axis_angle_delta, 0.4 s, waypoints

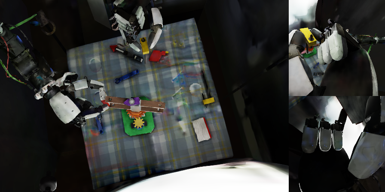R 452 -137 149, 0 100 2, -99 0 12, 45, tips 38 110 73, 40 39 80, 22 77 8, 37 76 -6, 51 75 -20. L 389 14 341, 86 1 -50, 1 -100 -1, 14, tips 45 -88 66, 42 -46 68, 27 -70 9, 41 -69 -5, 55 -66 -17. Camera 666 -52 1104, -19 5 -98, 23 97 0

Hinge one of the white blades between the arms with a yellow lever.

right position: 0.4 0.9 0.0; rotation: -0.96 0.18 -0.20 0.3; gripper: 2.9; thumb: 0.0 0.1 0.0; index: 0.0 0.0 0.0
left position: 0.0 0.0 0.0; gripper: 0.0; thumb: 0.0 0.0 0.0; index: 0.0 0.1 0.0
